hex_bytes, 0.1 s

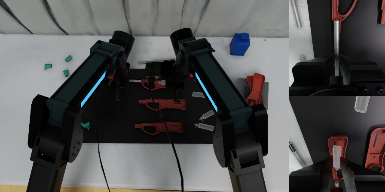R 66 826 373, -24 96 11, -9 9 -99, 13. L -91 831 383, 3 98 18, -3 18 -98, 7. Camera 853, -2 93 37, 100 2 0

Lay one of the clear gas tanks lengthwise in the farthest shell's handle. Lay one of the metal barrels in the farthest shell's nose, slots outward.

8007FB7FE800800800FFF8027FD805800800800FFF
